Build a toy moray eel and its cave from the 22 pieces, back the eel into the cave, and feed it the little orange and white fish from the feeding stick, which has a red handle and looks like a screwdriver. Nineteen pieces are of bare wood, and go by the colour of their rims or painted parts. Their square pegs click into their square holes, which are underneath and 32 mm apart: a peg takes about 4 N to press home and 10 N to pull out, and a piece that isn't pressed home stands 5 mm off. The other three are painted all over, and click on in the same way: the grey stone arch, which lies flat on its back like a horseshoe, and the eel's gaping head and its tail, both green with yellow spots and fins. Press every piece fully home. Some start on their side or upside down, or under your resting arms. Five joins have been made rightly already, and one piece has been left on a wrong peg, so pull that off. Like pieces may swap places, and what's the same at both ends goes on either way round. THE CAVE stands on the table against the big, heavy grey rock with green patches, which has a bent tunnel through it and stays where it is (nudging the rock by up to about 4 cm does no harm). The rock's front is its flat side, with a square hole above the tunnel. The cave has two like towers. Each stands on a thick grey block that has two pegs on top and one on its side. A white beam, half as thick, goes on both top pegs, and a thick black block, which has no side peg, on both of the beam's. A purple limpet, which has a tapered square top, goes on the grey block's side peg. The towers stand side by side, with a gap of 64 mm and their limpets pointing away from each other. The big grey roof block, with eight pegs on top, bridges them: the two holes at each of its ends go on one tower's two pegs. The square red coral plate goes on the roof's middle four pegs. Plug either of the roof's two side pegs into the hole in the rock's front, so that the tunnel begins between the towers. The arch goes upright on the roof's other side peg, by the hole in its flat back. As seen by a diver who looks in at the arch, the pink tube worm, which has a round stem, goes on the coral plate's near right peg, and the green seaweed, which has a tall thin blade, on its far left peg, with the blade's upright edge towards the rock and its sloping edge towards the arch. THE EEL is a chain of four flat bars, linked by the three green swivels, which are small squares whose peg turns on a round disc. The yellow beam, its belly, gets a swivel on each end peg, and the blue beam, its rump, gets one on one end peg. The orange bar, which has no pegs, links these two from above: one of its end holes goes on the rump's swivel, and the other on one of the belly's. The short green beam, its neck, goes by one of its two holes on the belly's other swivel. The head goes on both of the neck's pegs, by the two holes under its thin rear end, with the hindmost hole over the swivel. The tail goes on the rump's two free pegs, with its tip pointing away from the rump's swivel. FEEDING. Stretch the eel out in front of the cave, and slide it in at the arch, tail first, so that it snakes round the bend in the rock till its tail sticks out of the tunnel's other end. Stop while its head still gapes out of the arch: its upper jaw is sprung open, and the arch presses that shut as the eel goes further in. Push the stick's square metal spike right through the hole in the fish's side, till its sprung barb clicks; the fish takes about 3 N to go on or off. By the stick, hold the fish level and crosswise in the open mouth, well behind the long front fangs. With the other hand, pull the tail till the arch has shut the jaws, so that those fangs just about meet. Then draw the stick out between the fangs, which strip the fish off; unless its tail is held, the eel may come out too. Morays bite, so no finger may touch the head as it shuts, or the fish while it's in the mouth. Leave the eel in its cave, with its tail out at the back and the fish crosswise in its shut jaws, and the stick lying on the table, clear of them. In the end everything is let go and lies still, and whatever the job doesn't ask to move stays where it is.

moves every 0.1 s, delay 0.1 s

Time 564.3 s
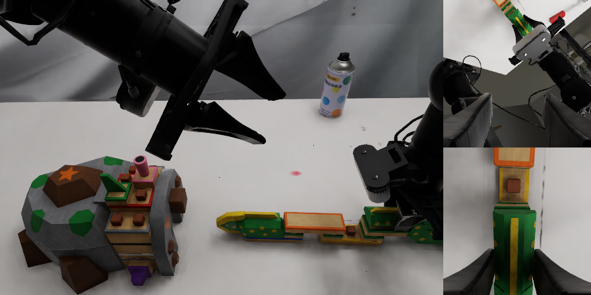C543 R568598315499600497504503600032 L514541309577564495545451575044

R500504497
R500504497498500500490
R501505496
R501506496497500500490
R500506496
R500505496
R500504497
R500504498
